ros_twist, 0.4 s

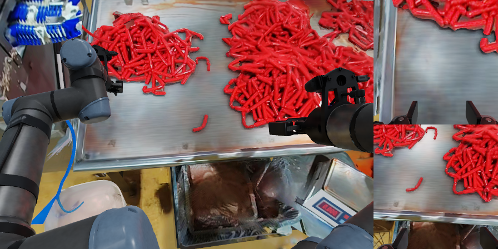R 377 -291 416, 49 -1 -87, 0 -100 0, 88. L 694 189 183, 32 0 -95, -9 -100 -3, 62. Camera 176 31 879, 44 -15 -88, -17 -98 8

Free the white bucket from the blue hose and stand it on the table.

right_twist: {linear: {x: 0.000, y: 0.000, z: 0.000}, angular: {x: 0.00, y: 0.00, z: 0.00}}
right_gripper: {position: 0.088}
left_twist: {linear: {x: -0.281, y: 0.045, z: 0.004}, angular: {x: 0.01, y: 0.21, z: 0.09}}
left_gripper: {position: 0.061}
